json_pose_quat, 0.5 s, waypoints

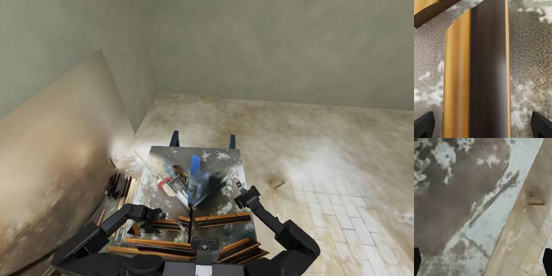R 449 -233 79, 59 0 -81, 48 -80 35, 99. L 279 260 20, -2 -51 -86, -100 2 1, 80. Camera -65 0 1085, 70 1 -71, 4 -100 2
{"right": {"position": [0.449, -0.233, 0.079], "rotation": [0.097, 0.903, 0.297, 0.294], "gripper": 0.099}, "left": {"position": [0.279, 0.260, 0.020], "rotation": [0.192, 0.675, -0.689, 0.182], "gripper": 0.080}}

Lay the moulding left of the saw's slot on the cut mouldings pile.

{"right": {"position": [0.449, -0.231, 0.078], "rotation": [0.097, 0.903, 0.298, 0.294]}, "left": {"position": [0.281, 0.256, 0.015], "rotation": [0.183, 0.675, -0.691, 0.185], "gripper": 0.040}}
